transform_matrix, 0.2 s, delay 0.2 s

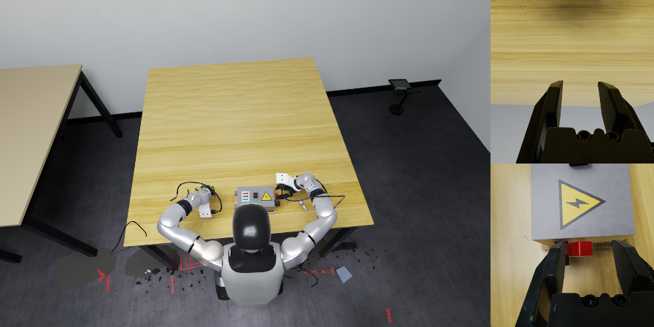R 317 -132 92, 3 65 -76, 100 -6 0, 41. L 355 190 91, 65 -2 -76, 3 100 -1, 34. Camera -199 20 1181, 53 -1 -85, -3 -100 -1
right matrix: 0.045 0.998 0.035 0.317 0.756 -0.057 0.652 -0.132 0.653 -0.003 -0.758 0.092; gripper: 0.041
left matrix: -0.756 0.029 0.654 0.355 0.017 1.000 -0.024 0.190 -0.655 -0.006 -0.756 0.091; gripper: 0.034

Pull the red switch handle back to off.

right matrix: 0.029 1.000 0.004 0.298 0.758 -0.024 0.651 -0.129 0.651 -0.016 -0.759 0.083; gripper: 0.040
left matrix: -0.756 0.029 0.654 0.355 0.018 1.000 -0.025 0.190 -0.655 -0.007 -0.756 0.091
